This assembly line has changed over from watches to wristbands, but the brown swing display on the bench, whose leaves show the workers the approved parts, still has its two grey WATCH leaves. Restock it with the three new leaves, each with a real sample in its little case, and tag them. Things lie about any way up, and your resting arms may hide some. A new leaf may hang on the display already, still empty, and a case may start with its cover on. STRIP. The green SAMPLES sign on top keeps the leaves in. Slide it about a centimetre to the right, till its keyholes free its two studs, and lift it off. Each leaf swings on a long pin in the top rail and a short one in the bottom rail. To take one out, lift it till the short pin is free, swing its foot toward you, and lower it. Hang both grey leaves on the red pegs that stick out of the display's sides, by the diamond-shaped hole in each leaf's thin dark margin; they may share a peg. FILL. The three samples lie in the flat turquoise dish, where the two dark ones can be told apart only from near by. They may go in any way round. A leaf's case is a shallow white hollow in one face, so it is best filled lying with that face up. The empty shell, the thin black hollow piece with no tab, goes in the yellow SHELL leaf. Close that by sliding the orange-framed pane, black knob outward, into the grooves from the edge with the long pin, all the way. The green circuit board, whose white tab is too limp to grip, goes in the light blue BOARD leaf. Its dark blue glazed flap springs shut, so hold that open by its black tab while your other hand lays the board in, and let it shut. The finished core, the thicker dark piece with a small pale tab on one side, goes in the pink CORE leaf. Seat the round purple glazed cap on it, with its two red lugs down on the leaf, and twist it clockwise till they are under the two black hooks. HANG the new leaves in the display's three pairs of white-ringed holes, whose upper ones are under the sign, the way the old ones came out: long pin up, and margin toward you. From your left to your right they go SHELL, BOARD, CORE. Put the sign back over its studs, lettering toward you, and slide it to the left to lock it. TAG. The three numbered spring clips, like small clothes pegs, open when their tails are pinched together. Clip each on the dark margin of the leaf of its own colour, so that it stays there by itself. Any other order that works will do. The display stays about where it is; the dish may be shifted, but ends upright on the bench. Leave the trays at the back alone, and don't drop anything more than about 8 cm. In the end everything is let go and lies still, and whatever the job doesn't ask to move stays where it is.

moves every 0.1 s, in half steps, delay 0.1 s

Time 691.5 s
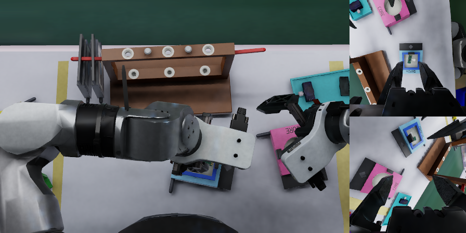C577 R533698282441580513439445557081e578656237 L509699272531595494479501402032e456646271

R489500489529464497500 L490496498
R492500492520474500500 L493498497
R495500496509486499500 L494498498
R497500497
R497498497
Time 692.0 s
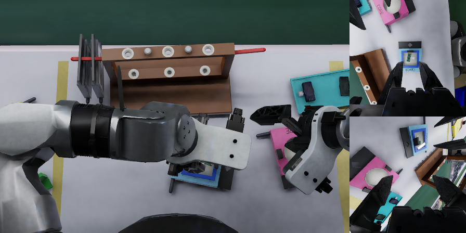C577 R532698282440579514430440538081e577657237 L508699271531595493478500402032e454645271

R497500497
R497500497
R497500497
hold
hold
